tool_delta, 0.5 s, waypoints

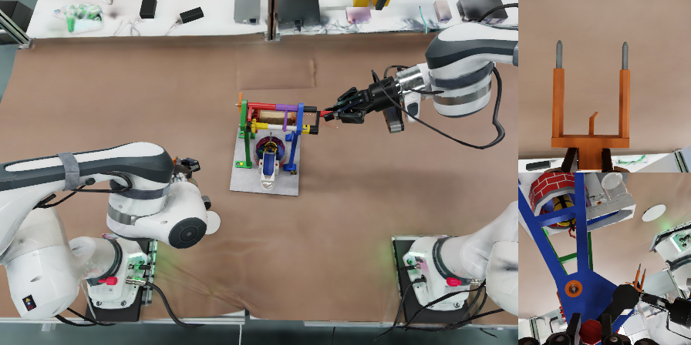R 179 628 388, -88 47 -9, -9 -33 -94, 18. L -275 698 279, -38 66 65, -91 -14 -39, 20. Camera 930, -3 94 33, 100 3 0

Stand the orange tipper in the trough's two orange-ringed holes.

R500500500500500500482 L538316400544447505481
